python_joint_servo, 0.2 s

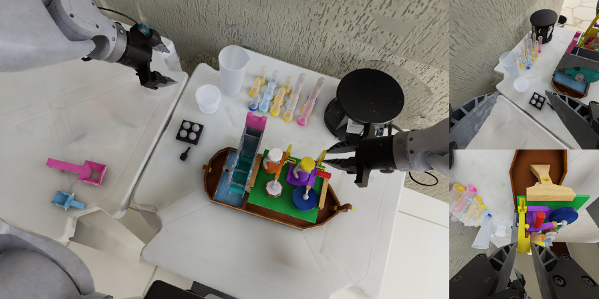R joints 28 -66 -83 -85 -86 32 -46, 425 -120 241, -4 71 -70, -100 -4 2, 20. L joints -46 -39 82 -90 -83 -1 -30, 499 299 289, 45 -42 -79, -81 -56 -16, 82. Camera 100 12 897, 37 13 -92, 34 -94 0
right.servo_j([0.488, -1.155, -1.453, -1.477, -1.495, 0.562, -0.799])
right.gripper.move(0.020)
left.servo_j([-0.795, -0.675, 1.427, -1.564, -1.442, -0.010, -0.519])
left.gripper.move(0.082)

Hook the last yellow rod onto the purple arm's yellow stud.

right.servo_j([0.482, -1.151, -1.454, -1.475, -1.495, 0.565, -0.797])
right.gripper.move(0.000)
left.gripper.move(0.083)
